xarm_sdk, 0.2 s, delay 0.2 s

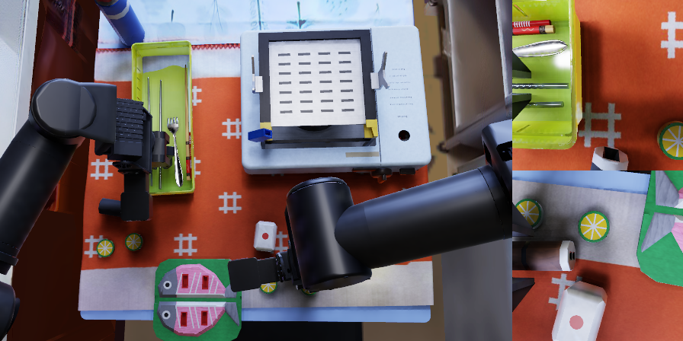R 215 -58 33, 0 0 -100, 98 18 0, 41. L 403 220 16, 0 0 -100, -4 100 0, 15. Camera 230 11 843, 19 2 -98, 1 -100 -2
right.set_servo_cartesian([215.5, -58.5, 33.3, 180.0, -0.2, 100.1])
right.set_gripper_position(331)
left.set_servo_cartesian([403.4, 220.4, 15.6, -179.8, 0.2, -177.6])
left.set_gripper_position(121)

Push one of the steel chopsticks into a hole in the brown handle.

right.set_servo_cartesian([214.2, -58.6, 21.0, 180.2, -0.1, 100.1])
right.set_gripper_position(344)
left.set_servo_cartesian([403.4, 220.4, 15.6, -179.9, 0.2, -177.6])
